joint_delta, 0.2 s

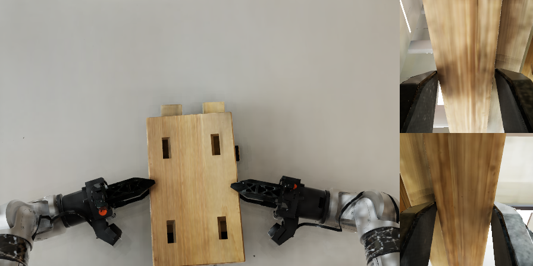R joints -22 -38 27 37 -98 -63 -59, 258 -64 65, 24 97 -1, 0 1 100, 27. L joints -25 39 -30 42 99 -62 64, 268 71 65, 26 -97 0, -1 0 -100, 27. Camera 91 0 948, 28 -1 -96, -4 -100 0

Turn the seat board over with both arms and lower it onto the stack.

R495499505507498501492513 L498498497505504503506513
